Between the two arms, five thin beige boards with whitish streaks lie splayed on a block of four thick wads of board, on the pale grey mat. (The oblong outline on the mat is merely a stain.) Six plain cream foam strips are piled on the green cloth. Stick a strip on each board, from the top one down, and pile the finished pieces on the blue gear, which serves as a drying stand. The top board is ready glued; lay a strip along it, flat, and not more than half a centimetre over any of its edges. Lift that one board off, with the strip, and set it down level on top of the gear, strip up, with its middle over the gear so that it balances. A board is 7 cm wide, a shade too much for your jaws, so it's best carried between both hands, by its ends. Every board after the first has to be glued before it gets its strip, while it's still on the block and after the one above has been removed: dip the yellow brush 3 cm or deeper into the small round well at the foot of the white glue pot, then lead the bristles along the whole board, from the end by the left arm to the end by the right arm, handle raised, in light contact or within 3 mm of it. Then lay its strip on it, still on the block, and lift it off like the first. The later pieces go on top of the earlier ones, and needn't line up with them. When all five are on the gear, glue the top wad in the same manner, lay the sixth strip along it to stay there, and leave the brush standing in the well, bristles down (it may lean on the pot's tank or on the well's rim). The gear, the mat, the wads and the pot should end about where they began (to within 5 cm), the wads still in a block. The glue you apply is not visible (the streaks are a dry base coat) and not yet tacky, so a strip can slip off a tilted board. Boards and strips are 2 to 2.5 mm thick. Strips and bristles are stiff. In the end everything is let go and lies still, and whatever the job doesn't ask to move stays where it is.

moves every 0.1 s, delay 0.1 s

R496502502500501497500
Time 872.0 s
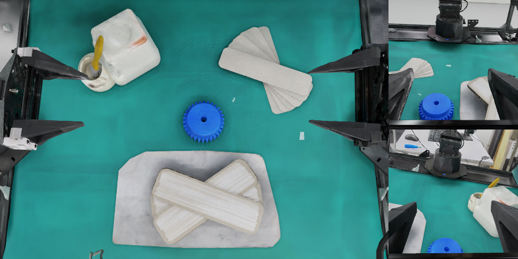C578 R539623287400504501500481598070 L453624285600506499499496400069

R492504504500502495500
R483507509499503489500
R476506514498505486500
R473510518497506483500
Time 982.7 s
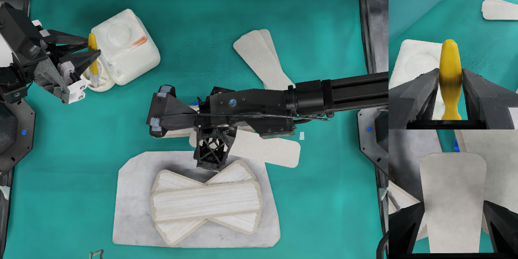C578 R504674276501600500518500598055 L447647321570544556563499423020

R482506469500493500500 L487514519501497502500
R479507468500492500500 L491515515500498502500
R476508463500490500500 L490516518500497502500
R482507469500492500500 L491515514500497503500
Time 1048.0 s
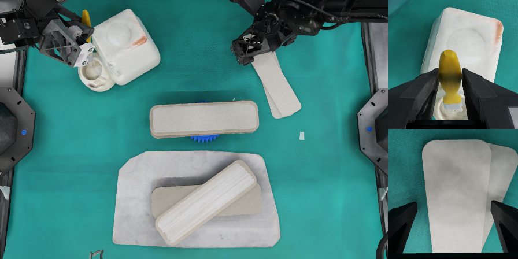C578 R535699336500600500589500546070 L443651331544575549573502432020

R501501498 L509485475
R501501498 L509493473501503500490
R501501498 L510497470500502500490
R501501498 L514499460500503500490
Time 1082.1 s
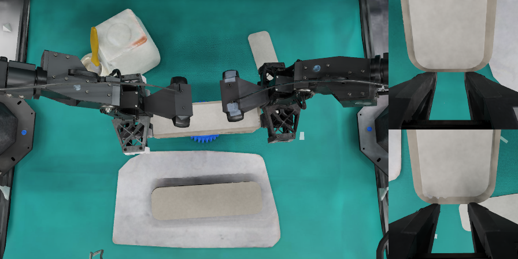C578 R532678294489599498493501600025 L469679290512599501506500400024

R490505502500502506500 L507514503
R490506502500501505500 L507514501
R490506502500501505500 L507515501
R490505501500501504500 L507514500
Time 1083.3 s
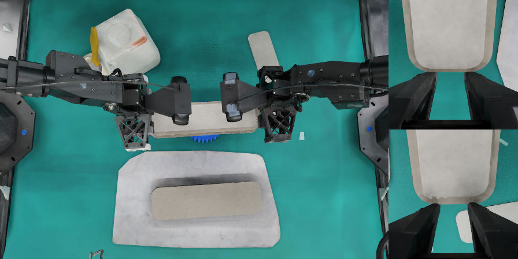C578 R532685294488599499494500600025 L469685291514599500506500400024

R490496501500501504500 L506507500
R490496501500501504500 L507506500
R490496501500501504500 L507506500
R490496501500501505500 L506506500
R493496501500501505500 L503505499
R498497501500501504500 L500504499
R505497502500501504500 L493503499
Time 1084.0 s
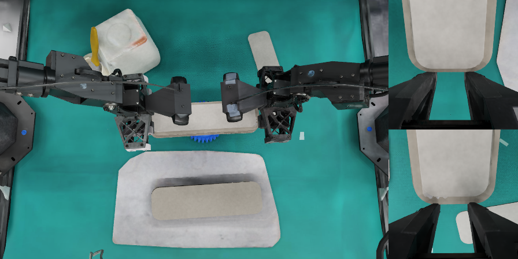C578 R532686294488599499494500600025 L469685291514599500506500400024

R513497502500501504500 L486501499
R517498502500501502540 L482503499500500501526
R518500502500500501540 L480505498499500502526
R515500505500504500532 L483502501499497500515
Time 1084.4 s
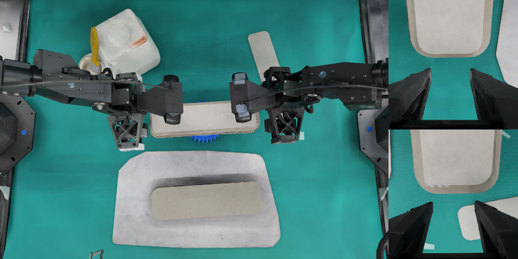C578 R536685294485599499494500600058 L465683291517599501506500400048

R511498507500507500512 L485499504500495499500
R511497511500513499500 L481493512500491495500
R513496513500516498500 L475487518500487492500
R511497512500514498500 L477490517500488494500
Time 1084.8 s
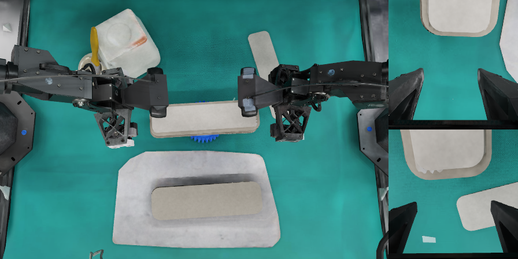C578 R539684296485599500506500600070 L461677294525597503515499401050

R511497512500514498500 L475492517501489495500
R511498513500515498500 L472493518501489494500
R511497513500515498500 L471492521502488494500
R510498513500516498500 L470494523502488494500
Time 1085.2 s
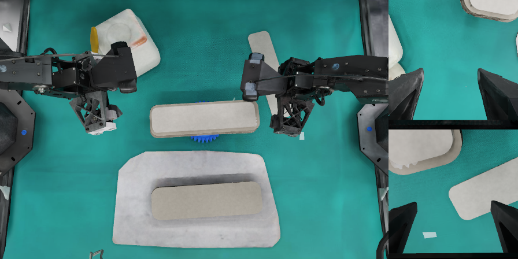C578 R541684299488599503523500597070 L453671301535593510528499404050

R510498514500517498500 L470495524502488494500
R509498514500516498500 L471496524502488494500
R508498515499516498500 L473497527503487494500
R507497515499518498500 L474499529503486493500
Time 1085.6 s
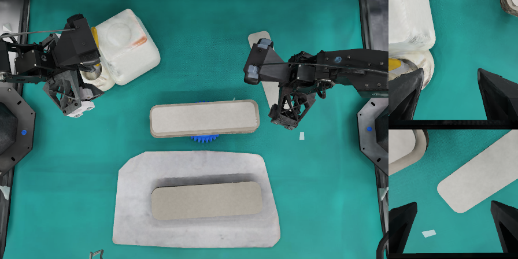C578 R544683303491600504541500591070 L444665310544588520541500409050

R505496513500515499500 L480502524502488495500
R503496515500517499500 L486503528503487494500
R501496517499519499500 L490506531504485494500
R501497514499515499500 L493508524503489496500
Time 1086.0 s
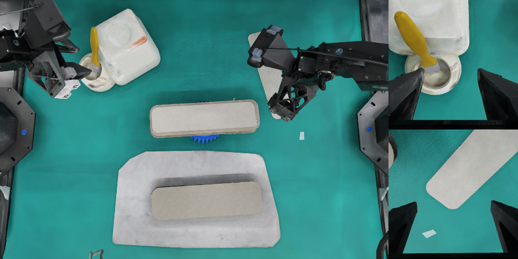C578 R546683307494600504560500580070 L439661321550580533557499418050

R501499514499516498500 L501510521503491497500
R500500514499517498500 L506513519503491497500
R500500512499514499500 L506514515502493499500
R499500513499516499500 L504515508501497502500
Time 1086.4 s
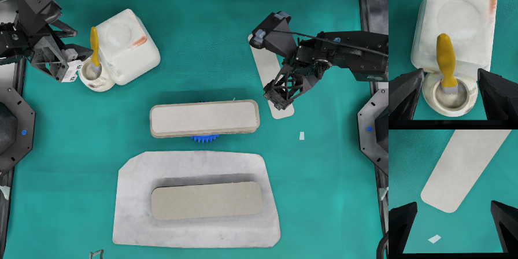C578 R546682310497600504573500568070 L440660328552573544566498425050

R498500515498520498500 L502515504499499504500
R497500516498522498500 L501515501498500504500
R497500515498520498500 L501513500498500503500
R497500512499515499500 L501512499498500503500
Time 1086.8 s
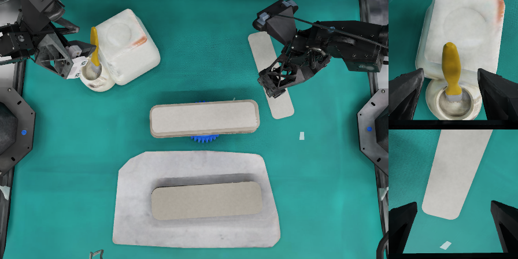C578 R546683314499600502587500549070 L440661329551573546567500426050

R497500511499514499500 L501513499498500503500
R495499510499514499500 L500513499498500503500
R496500510499515499500 L500513499498500504500
R496500509499512500500 L499510498498500503500
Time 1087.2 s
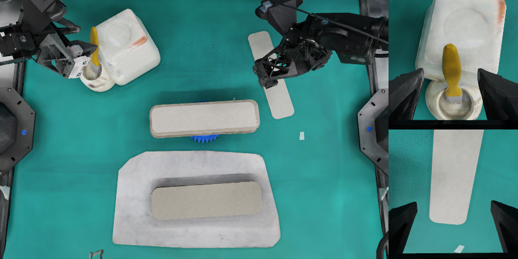C578 R544683317501600500594499534070 L440662330550574546568500426050

R497500508499510500500 L499507498
R498500507499506500500 L499505498
R499500505500504500500 L500502499
R500499504
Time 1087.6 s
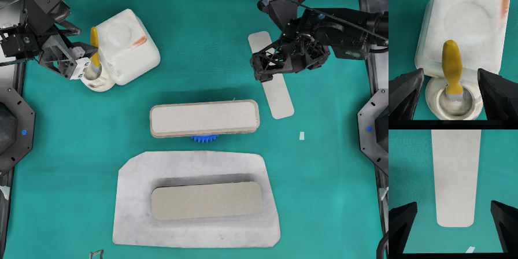C578 R543683318501600499596500527070 L440664330549575545568500426050

R500499503
R501499504
R500499504
R500499503
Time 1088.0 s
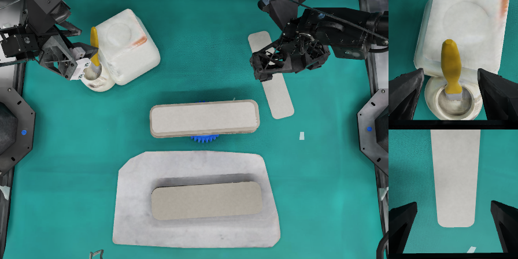C578 R543683318501600499597500525070 L440664329549575545568500426050

R501500502
hold
hold
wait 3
R498504503 L502502501500500500490
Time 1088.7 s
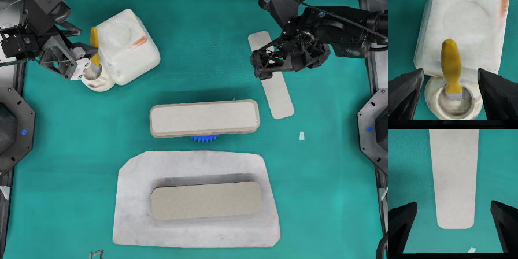C578 R544683318501600500597500525070 L440664329549575545568500426050

R498509506 L503504503499499499490
R497519512500499500500 L506507505499499498494
R495526518 L507510508498498498500
R496527515 L505509508498498499500
